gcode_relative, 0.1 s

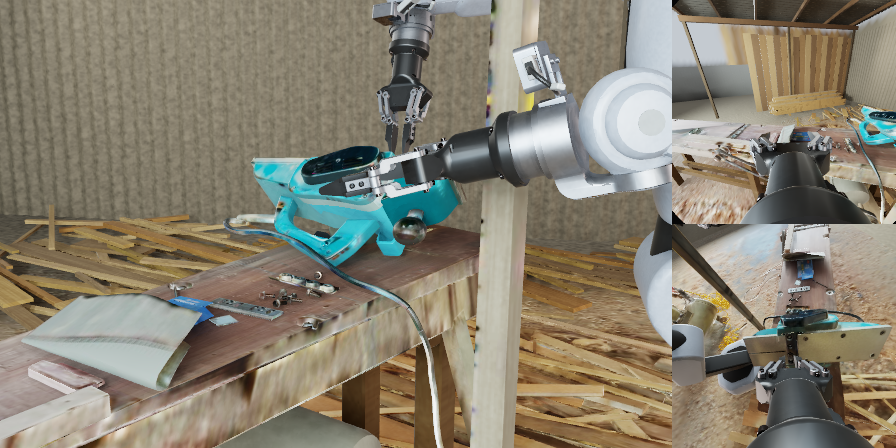R 428 -252 164, 4 45 -89, 92 -35 -14, 21. L 419 333 242, 93 -25 -27, -26 -96 -3, 90. Camera 259 1249 448, 17 -95 -26, -98 -18 0

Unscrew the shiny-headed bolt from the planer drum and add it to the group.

T1 G91 G1 X0.3 Y-0.8 Z-0.1 A0.0 B0.0 C0.0 S19.7
